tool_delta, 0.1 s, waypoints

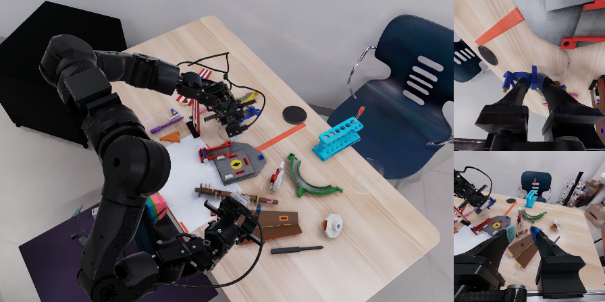R 72 889 468, 59 26 76, 79 0 -61, 27. L 45 1027 829, 33 91 25, -92 37 -15, 9. Camera 1094, 1 82 57, 100 -1 0

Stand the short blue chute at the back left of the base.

R501500500501500500501 L511507499505505504491
